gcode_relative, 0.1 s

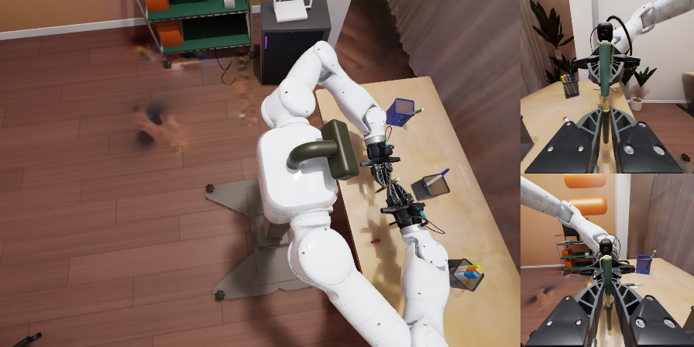R 369 -2 192, -1 98 -18, 100 0 -4, 11. L 368 14 148, 1 -98 -17, -100 -2 1, 11. Camera -130 -199 1060, 4 33 -94, 99 -13 0

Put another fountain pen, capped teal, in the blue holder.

T1 G91 G1 X-0.2 Y0.1 Z-5.5 A0.0 B0.0 C0.0 S0.0
T2 G91 G1 X0.0 Y0.0 Z0.0 A0.0 B0.0 C0.0 S0.0
